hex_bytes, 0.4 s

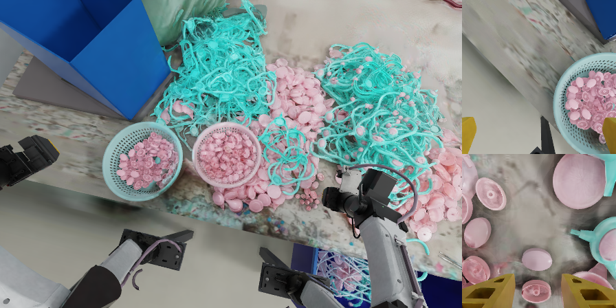R 334 709 64, 9 96 26, 98 -4 -20, 33. L -434 442 107, -24 89 39, 84 -1 55, 94. Camera 752, 0 96 28, 100 0 0

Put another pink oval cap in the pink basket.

7E17FD874802808811A53800800800800800800000
